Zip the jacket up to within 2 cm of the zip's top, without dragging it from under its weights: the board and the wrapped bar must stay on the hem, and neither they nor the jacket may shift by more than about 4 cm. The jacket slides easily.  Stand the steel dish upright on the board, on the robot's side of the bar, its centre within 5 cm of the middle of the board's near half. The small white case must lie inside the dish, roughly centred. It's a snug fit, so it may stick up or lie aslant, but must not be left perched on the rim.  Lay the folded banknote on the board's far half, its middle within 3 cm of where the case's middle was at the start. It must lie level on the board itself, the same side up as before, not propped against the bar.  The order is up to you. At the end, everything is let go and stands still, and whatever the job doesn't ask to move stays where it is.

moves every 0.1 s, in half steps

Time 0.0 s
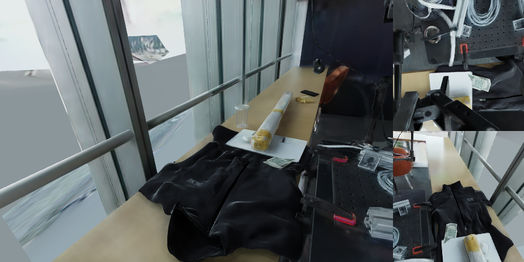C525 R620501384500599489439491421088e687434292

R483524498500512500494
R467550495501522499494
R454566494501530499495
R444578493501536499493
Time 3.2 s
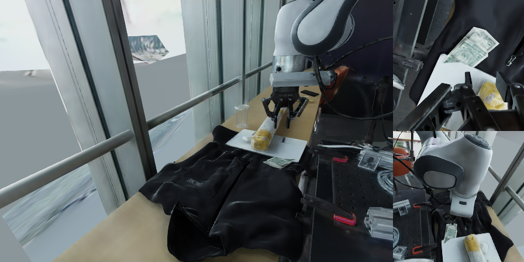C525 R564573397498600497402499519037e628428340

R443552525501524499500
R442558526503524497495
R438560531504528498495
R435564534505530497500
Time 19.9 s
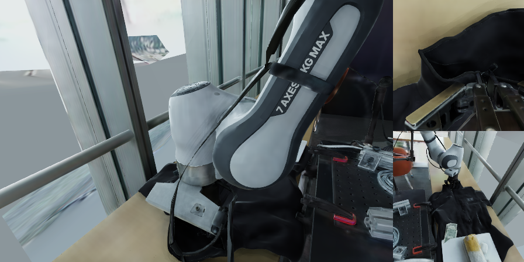C525 R497607329501600500414501552012e581461321

hold
R499500501500498503517
R499500501500498503517
R499500501500498503517
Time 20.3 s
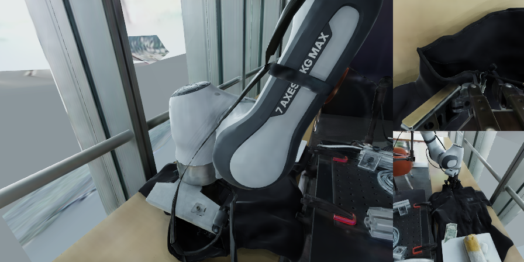C525 R497607330501600500414500550025e581461321

R501500499499502501508
R504498496
R502498494
R502498494
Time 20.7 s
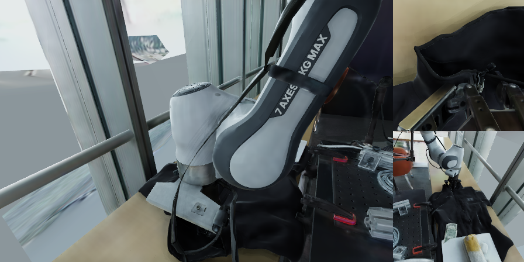C525 R496607330500600500414500550029e581461321

R504498496
R504498496
R504498496
R504496496
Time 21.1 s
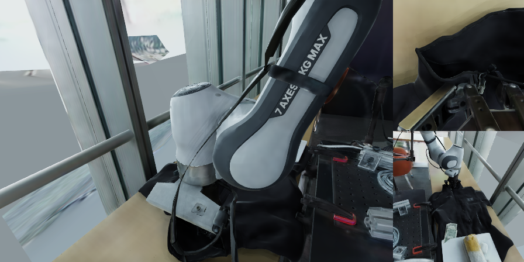C525 R497607330500600500414500551029e582461321

R506456500500502500505
R507414504500502500505
R520380510500502500528
R539356516500502497524
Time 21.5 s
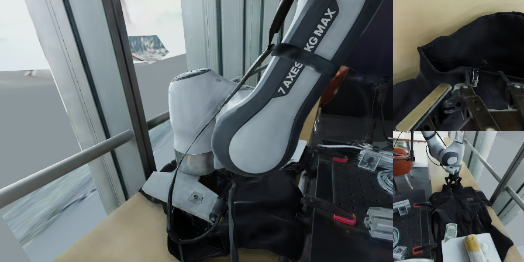C525 R495599330498600499414498551042e585456321

R559350523501500496540
R572352527501500493540
R565396520501498493532
R552436514502496494522
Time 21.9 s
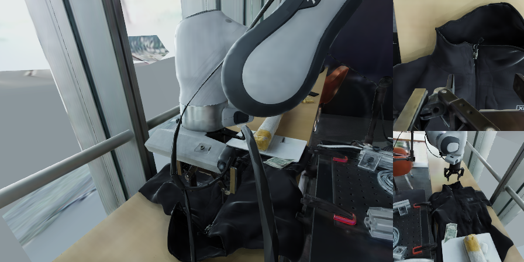C525 R500580333497600498415499553081e595444322

R537472509502496494512
R527494508504494493500
R519498509504494493500
R513496509504494496500
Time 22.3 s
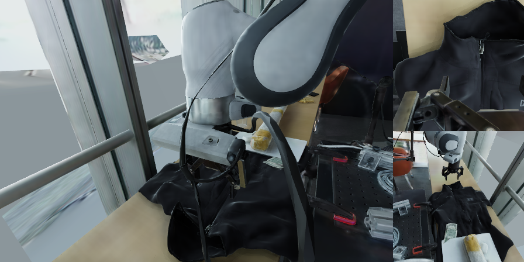C525 R503579333499600498415500553088e598442322

R509494511504494496500
R506492508
R503492503
R500492500
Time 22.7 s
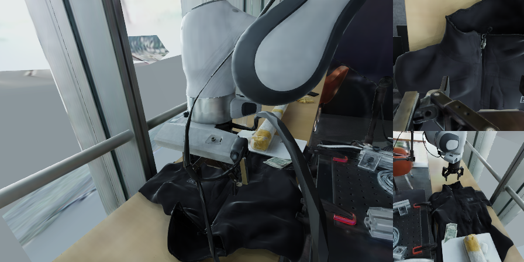C525 R505578334500600500414501551088e598441322

R497494497
hold
hold
hold
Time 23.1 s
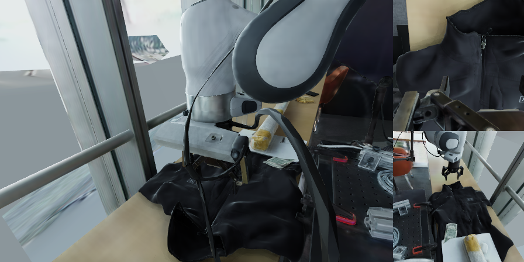C525 R504577334500600500414500550088e598441322

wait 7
R502504507e497502500
R514510523504504498500e499500499
R531520549507504495500e501500499
R557530577511506494500e503498497
R581538604514510491500e504496496
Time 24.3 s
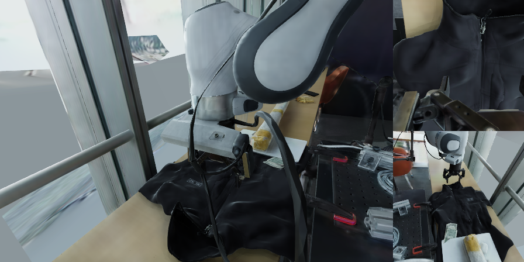C525 R509579342503600503415501553088e598441322

R605542626516510491500e507494495
R625540643519512490500e511490494
R645534653522512490500e514488494
R664524656522514490500e519484493
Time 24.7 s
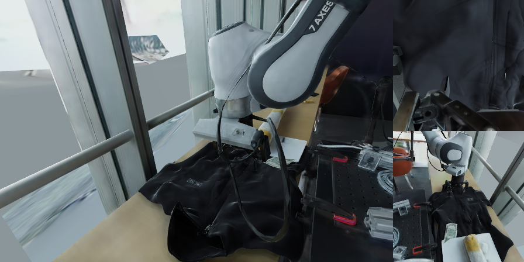C525 R528584366512598513420502560088e599440321

R682514654521516492500e524480492
R695504644521518492500e529478491
R707494631518518492500e534474492
R715486611517520493500e539470495
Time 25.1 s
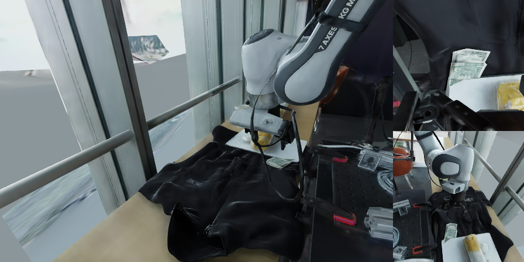C525 R558585391523595522428501569088e602438320

R716482588512520495500e545468495
R713480564510520498500e548466497
R708482537504520501500e552464498
R695484515502520504500e555464501
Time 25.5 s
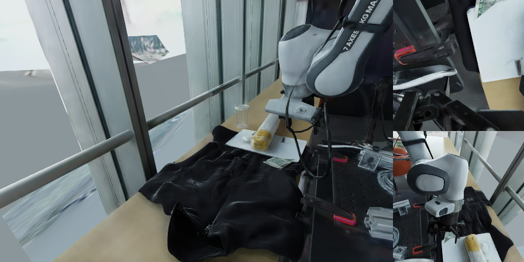C525 R593581405532591525437500578088e606435318

R680490494500520506500e558464504
R662496478499518507500e557466505
R640502466498516509500e554468508
R618506460496514510500e551472508
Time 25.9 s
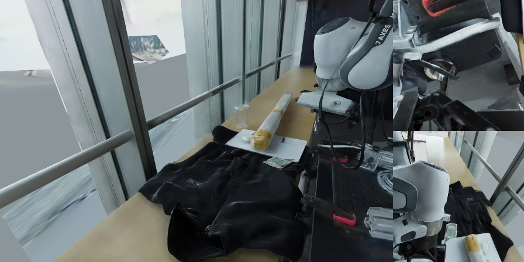C525 R621578405537590522447501585088e611432317

R595510459495512512500e546476509
R573510460498510511500e540480509
R549510469498508511500e535484509
R527508479499504510500e526488510
